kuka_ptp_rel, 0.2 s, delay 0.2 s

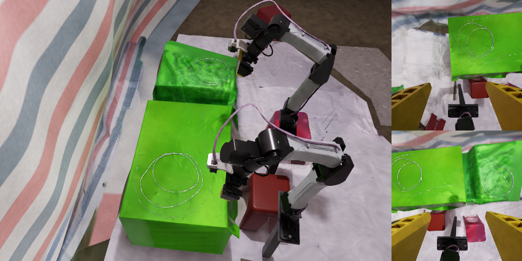R joints -13 76 97 -83 -7 -12, 273 -273 308, 48 1 -88, 1 -100 -1, 94. L joints 14 77 98 -84 7 10, 272 275 302, 45 -2 -89, 2 -100 3, 94. Camera 283 762 1192, 10 -60 -80, -99 -17 0

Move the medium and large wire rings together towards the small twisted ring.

R: PTP_REL {A1 5.14, A2 0.15, A3 -2.68, A4 2.05, A5 3.52, A6 7.12}
R: GRIP(82.2)
